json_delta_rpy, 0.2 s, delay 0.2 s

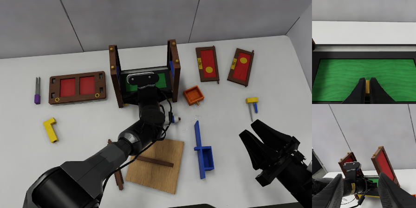R 262 -202 302, 84 55 1, 51 -76 -40, 40. L 491 3 84, 79 2 -61, 3 -100 1, 5. Camera 156 6 760, 37 -4 -93, -9 -100 1

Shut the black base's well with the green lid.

{"left": {"position": {"x": 0.5, "y": -0.7, "z": 0.0}, "rotation": {"roll": -0.1, "pitch": -0.9, "yaw": -0.5}, "grip": 0.00}}
